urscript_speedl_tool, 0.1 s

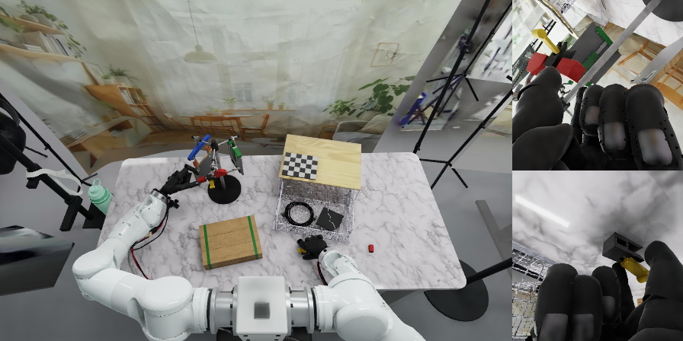R 179 1270 425, -50 87 -7, 12 -1 -99, 35, tips -3 -121 194, 16 -156 193, 11 -119 114, 15 -111 103, 21 -115 96. L -272 1027 654, 97 19 12, -11 -4 99, 31, tips -31 136 201, -22 165 201, -11 118 119, -7 115 105, 2 117 92. Camera 1290, -2 83 56, 100 3 0

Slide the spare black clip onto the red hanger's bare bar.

speedl(in_tool([-0.002, -0.001, 0.030, 0.00, 0.00, 0.00]), a=5) # right
rq_move(166) # right
set_thumb([0.000, 0.000, 0.000]) # right
set_index([0.000, 0.000, 0.000]) # right
set_middle([0.000, 0.000, 0.000]) # right
set_ring([0.000, 0.000, 0.000]) # right
set_little([0.000, 0.000, 0.000]) # right
speedl(in_tool([0.001, -0.003, 0.024, -0.10, 0.02, 0.03]), a=5) # left
rq_move(161) # left
set_thumb([0.000, 0.000, 0.000]) # left
set_index([0.000, 0.000, 0.000]) # left
set_middle([0.000, 0.000, 0.000]) # left
set_ring([0.000, 0.000, 0.000]) # left
set_little([0.000, 0.000, 0.000]) # left
